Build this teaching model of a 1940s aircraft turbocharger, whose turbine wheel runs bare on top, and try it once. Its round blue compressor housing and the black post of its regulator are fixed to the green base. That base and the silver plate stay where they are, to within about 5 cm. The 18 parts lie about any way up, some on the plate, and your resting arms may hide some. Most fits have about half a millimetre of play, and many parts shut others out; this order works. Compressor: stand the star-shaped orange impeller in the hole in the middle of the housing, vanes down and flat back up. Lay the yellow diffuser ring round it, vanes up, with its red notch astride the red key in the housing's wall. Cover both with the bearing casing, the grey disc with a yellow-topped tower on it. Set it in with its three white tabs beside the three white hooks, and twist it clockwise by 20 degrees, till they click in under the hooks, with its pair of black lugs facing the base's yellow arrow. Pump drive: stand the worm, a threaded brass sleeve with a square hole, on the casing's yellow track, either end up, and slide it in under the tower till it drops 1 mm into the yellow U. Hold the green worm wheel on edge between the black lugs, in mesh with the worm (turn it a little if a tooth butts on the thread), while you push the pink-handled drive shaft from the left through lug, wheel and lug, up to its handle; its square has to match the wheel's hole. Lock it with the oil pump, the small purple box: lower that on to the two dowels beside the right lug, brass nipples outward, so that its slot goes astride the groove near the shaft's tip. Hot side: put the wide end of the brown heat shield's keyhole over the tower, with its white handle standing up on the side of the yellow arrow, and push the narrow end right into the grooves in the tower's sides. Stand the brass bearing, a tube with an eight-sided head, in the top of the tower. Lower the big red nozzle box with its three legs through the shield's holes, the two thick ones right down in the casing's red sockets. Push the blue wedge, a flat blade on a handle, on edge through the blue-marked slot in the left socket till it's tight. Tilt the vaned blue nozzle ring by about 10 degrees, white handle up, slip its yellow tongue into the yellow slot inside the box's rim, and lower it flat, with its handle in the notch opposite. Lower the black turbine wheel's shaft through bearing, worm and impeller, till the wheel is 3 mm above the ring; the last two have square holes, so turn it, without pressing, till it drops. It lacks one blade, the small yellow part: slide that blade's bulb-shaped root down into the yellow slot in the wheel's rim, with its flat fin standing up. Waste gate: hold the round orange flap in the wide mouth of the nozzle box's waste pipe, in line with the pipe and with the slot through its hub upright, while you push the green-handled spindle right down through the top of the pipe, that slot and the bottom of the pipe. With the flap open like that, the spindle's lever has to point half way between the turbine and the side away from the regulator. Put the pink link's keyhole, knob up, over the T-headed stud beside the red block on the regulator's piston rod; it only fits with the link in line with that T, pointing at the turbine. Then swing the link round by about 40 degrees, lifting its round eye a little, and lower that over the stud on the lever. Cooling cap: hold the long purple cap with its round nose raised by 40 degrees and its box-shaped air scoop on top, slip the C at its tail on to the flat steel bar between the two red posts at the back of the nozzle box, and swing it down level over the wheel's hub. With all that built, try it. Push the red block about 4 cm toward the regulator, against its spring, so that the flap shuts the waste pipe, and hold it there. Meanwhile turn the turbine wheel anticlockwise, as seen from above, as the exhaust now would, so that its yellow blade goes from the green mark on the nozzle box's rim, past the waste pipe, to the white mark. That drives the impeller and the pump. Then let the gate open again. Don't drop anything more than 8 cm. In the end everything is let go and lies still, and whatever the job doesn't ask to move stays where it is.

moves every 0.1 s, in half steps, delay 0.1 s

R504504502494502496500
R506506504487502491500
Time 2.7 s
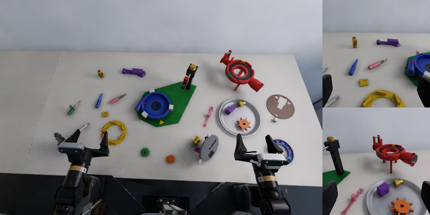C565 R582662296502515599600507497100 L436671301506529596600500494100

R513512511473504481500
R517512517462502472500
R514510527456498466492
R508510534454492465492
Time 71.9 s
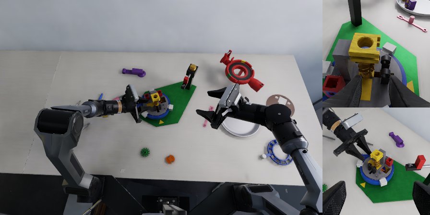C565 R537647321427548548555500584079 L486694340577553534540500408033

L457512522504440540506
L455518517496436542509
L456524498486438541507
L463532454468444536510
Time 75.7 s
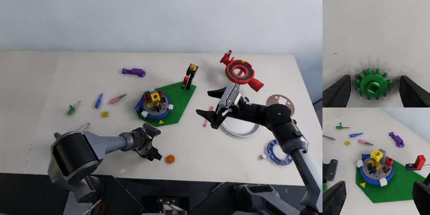C565 R537647321427548548555500584079 L483716290499600500587501451056

L492502498
L492502498
L494502498
L494502498
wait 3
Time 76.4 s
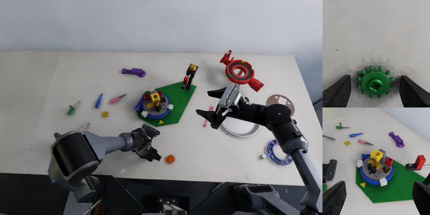C565 R537647321427548548555500584079 L482716289498600499587501451056

hold
L502498504
L502498506
L502498506
L504498504
L504498504
L504498504
L504498504
L504498504
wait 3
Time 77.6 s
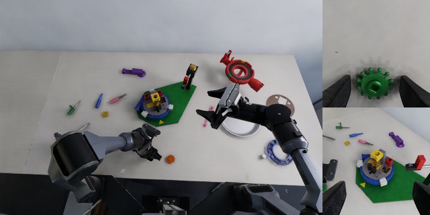C565 R537647321427548548555500584079 L483716290499600500587501451056

hold
hold
L498500500500498500473
L498500500500498500473
L500500500500498500486
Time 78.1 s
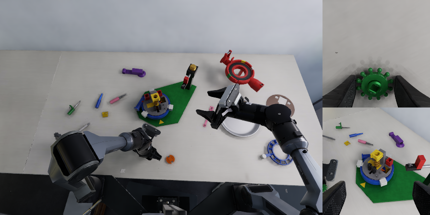C565 R537647321427548548555500584079 L483716290499600500587501451041

L498500500500500500490
L498500500500500500490
L500500500500500500490
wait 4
R505514510492518500495 L496492496
R507530518482536503495 L494482492498500502490
R509554520470562510485 L494460496496490500490
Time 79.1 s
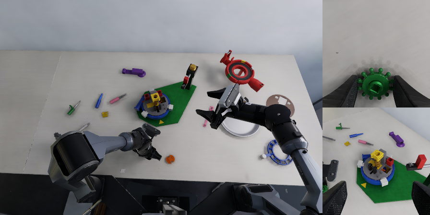C565 R536648322429549551560505580075 L483715290498600500587501451041

R509570516465578516487 L494440502494482496490
R506568500467582526480 L506418528495458480490
R505558488474582532485 L515404545496440468490
R477526491487570547479 L518390565496424456490
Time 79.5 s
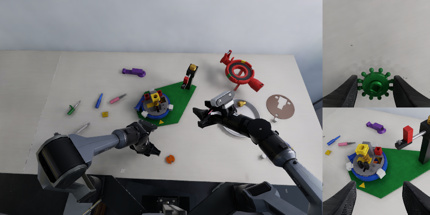C565 R535658322445554564583524551051 L482707293502600498593497463041

R464500502497558550485 L514380575497416448490
R462484508505538546493 L511414551498442462490
R435488516508530542489 L503406552500444460490
R405494521510528539490 L493388562499438454490
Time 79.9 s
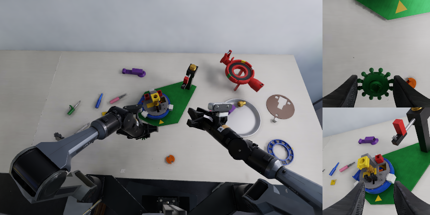C565 R528659321454543578584550522028 L483690305526596504596473504041

R364486504509518554493 L484366573503432448490
R339470487510510570500 L480360573507436448490
R333466459510496572500 L481388555510452459490
R340470441510488566500 L484416539510468471490
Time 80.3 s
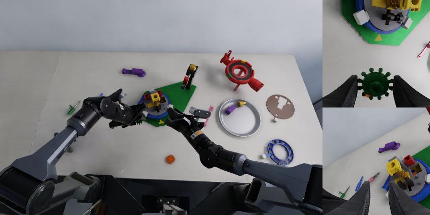C565 R504660319449527582566573517021 L479670317546587520579450536041

R379486443508484542500 L491450521507484484490
R411498449505484524500 L499472510506492492490
R450502469504488508500 L504482502504498494490
R475504485506494498500 L506484502504498496490
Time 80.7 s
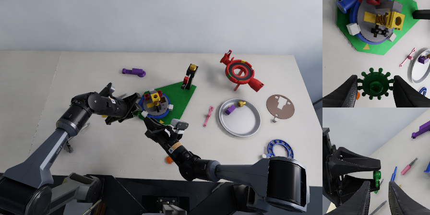C565 R487661310439517577551583522021 L477666320548584525574446540041

R488498495506496498500 L506484502504498496490
R492494498506498498500 L506484502504498496490
R494494498506498500500 L504486502
R494494498506498500500 L504490502
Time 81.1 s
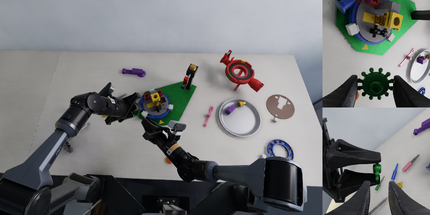C565 R487661310438517577551583522021 L477665320549583526573445540041

R494496498 L504494500
R494496498
R494494498
R496494500
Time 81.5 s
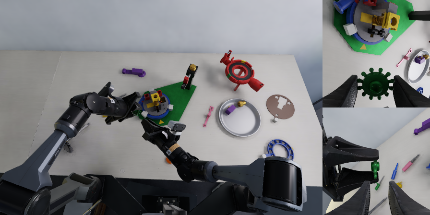C565 R486661310438517577552582524021 L477664320549583527573444540041

R498494500
hold
hold
hold
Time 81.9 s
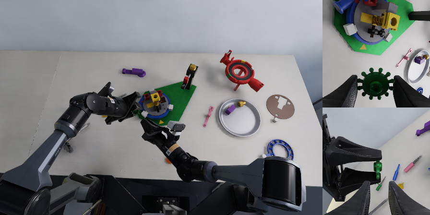C565 R486660310438516577551582525021 L477664320549583527572444540041

hold
R489504513
R477508523498498500500
R466510536
R465514546
R474514540
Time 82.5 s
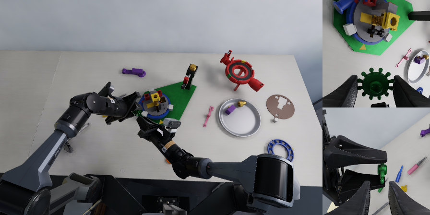C565 R481661314437514576551582527021 L478664320549583527572444540041

R486512531496502500500
R497508518
R501508510
R502506506
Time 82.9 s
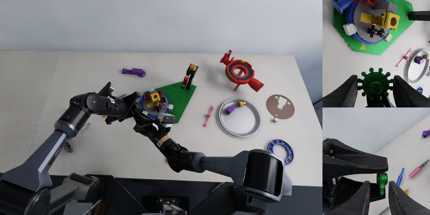C565 R478661317437514576551582527021 L478664320549583527572444540041

R502506506
R504506506
R504506504
R502506504
R502506502
R502504502
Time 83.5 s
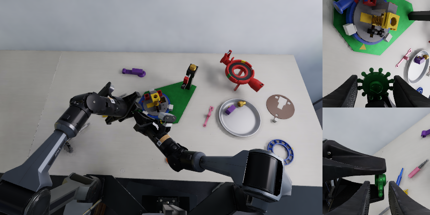C565 R479662318437515577551582525021 L478664320549583527572444540041

hold
hold
hold
R500500498500500500479
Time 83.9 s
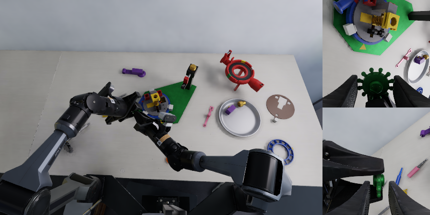C565 R479662318437515577551583525021 L478664320549583527572444540041

R500500498500500500479
R500500500500500500493
hold
hold
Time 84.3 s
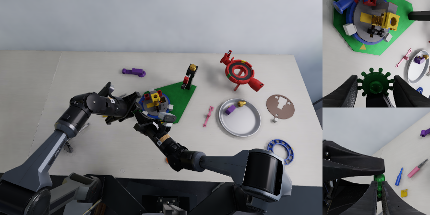C565 R479662318437515576551583525005 L478664320549583527572444540041

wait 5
L498500500500500500514
L498500500500500500512
L500500500500500500507
hold
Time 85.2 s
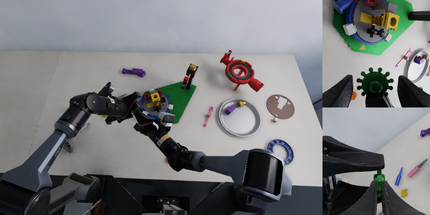C565 R479662318437516576551583525005 L478664320549583527572444540052

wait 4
L496496494498502500500
L493492488498504500500
L483476477494504500500
L472464470494504502500
L469458476
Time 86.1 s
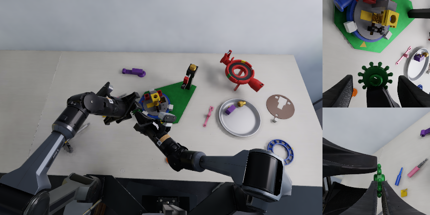C565 R479662318437516576551583525005 L476660318550583525573444540052

L469460484498500502500
L476476495502498502500
L484490503
L490500505
